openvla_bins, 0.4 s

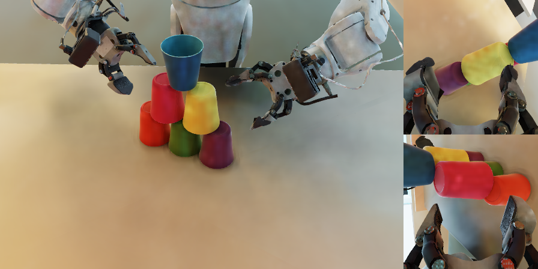R -129 -118 753, 69 72 4, -66 60 45, 86. L 74 -55 685, -88 47 -2, -47 -88 1, 83. Camera 595, 1 -71 -70

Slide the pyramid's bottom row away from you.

122 133 148 86 95 149 184 136 134 149 96 152 116 178
